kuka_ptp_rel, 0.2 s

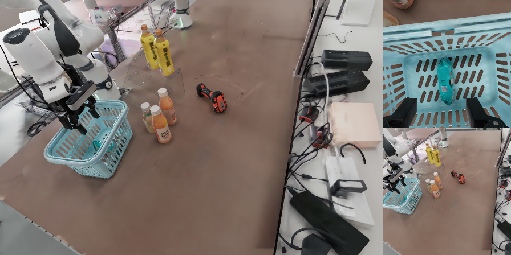R joints -11 -29 -43 -154 -22 132 -41, 246 -307 180, 7 2 -100, 10 -100 -1, 64. Camera 874 -607 718, -33 57 -75, 92 38 -11

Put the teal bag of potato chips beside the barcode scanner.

PTP_REL {A1 2.41, A2 4.28, A3 -5.26, A4 -1.36, A5 -0.19, A6 6.17, A7 -6.07}
GRIP(63.5)
